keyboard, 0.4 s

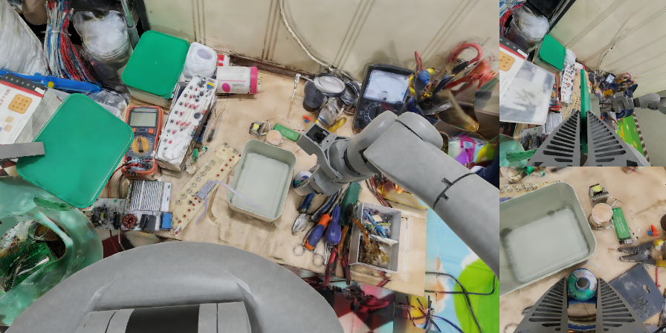R 192 803 264, -16 98 13, 66 0 75, 52. L -307 544 221, 75 53 39, 63 -75 -20, 9. Camera 835, 7 94 35, 100 -7 0

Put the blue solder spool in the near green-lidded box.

R> d1 r55 x6 L> x9
